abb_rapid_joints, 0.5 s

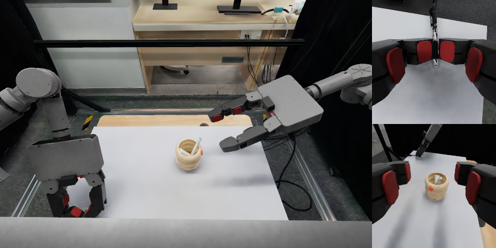R joints -18 56 17 -43 142 92 -99, 511 -107 203, -19 90 -39, 98 21 3, 106. L joints -135 -65 142 -95 -84 119 105, 276 334 11, -56 -10 -82, -15 99 -1, 2. Torso joints 355. Base. Camera 136 1 671, 65 0 -76, 1 -100 0
T_ROB_R: MoveAbsJ [-17.7,56.1,17.3,-42.7,141.9,91.9,-99.2], vmax, fine, tool0;
T_ROB_R: g_MoveTo 106.0;
T_ROB_L: MoveAbsJ [-134.7,-65.1,141.9,-94.9,-84.2,118.5,104.7], vmax, fine, tool0;
T_ROB_L: g_MoveTo 2.2;
Set_torso [355.1];
Set_base [0.0,0.0,0.0];

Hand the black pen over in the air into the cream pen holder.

T_ROB_R: MoveAbsJ [-3.8,56.6,12.5,-63.7,133.3,82.2,-83.2], vmax, fine, tool0;
T_ROB_L: MoveAbsJ [-132.9,-60.6,130.5,-88.7,-93.5,112.4,101.0], vmax, fine, tool0;
T_ROB_L: g_MoveTo 0.0;
